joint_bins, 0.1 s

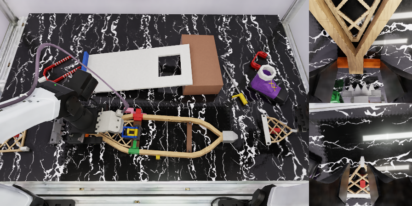R joints -27 90 56 -41 26 63, 247 -484 62, -1 -50 -87, -100 6 -3, 30. L joints -25 93 52 -44 12 69, 241 195 21, -1 -22 -98, -100 8 -1, 71. Camera -10 -11 724, 45 -1 -89, 0 -100 1

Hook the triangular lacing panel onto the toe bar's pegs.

127 130 128 130 127 127 88 128 128 128 128 128 128 163
